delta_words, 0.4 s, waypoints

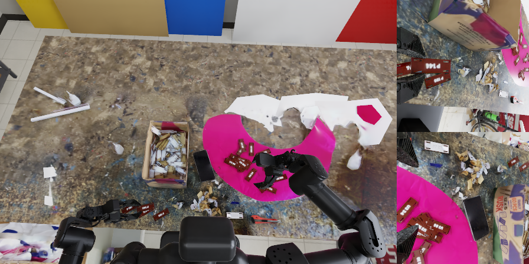R 246 1120 290, -49 87 1, 2 0 100, 95. L -274 1189 142, 68 71 18, 26 0 -97, 27. Camera 1280, 0 91 41, 100 0 0

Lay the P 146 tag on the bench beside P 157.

R right 0 tipaway 0 L left 133 down 29 away 11 ccw 11 tipleft 1 close 14
